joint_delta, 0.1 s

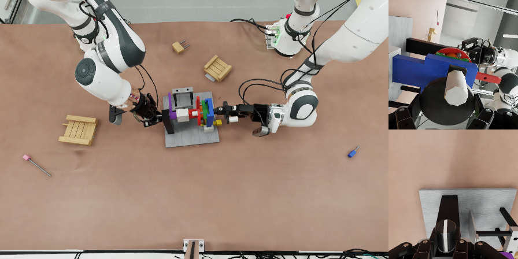R joints 29 17 5 -117 27 141 97, 493 -131 172, -4 34 -94, -99 -11 0, 27. L joints 7 38 -22 -123 -90 102 56, 464 139 169, -8 -100 5, 22 3 97, 76. Camera 827 30 932, -34 -2 -94, 0 100 -2

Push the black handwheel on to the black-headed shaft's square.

R500500500500500500500473 L498499499501497503502459
